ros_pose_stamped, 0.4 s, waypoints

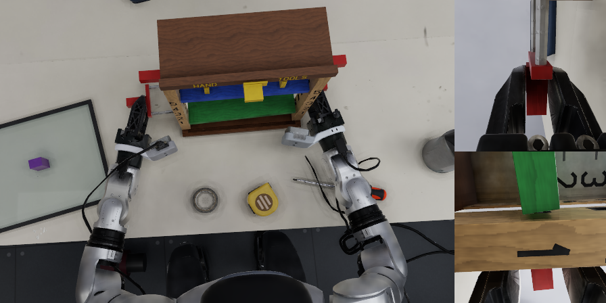R 382 -160 73, 97 25 0, 1 -1 100, 34. L 380 175 73, 96 -26 0, 0 0 -100, 16. Camera 138 26 831, 17 -1 -99, -8 -100 0
right_pose: {position: {x: 0.3820, y: -0.1596, z: 0.0725}, orientation: {x: 0.435, y: 0.559, z: 0.561, w: 0.429}}
right_gripper: {position: 0.0336}
left_pose: {position: {x: 0.3796, y: 0.1751, z: 0.0733}, orientation: {x: -0.428, y: 0.562, z: -0.563, w: 0.429}}
left_gripper: {position: 0.0157}

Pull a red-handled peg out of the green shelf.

right_pose: {position: {x: 0.3821, y: -0.1603, z: 0.0722}, orientation: {x: 0.434, y: 0.558, z: 0.562, w: 0.430}}
right_gripper: {position: 0.0328}
left_pose: {position: {x: 0.3803, y: 0.1850, z: 0.0733}, orientation: {x: -0.432, y: 0.560, z: -0.558, w: 0.436}}
left_gripper: {position: 0.0000}
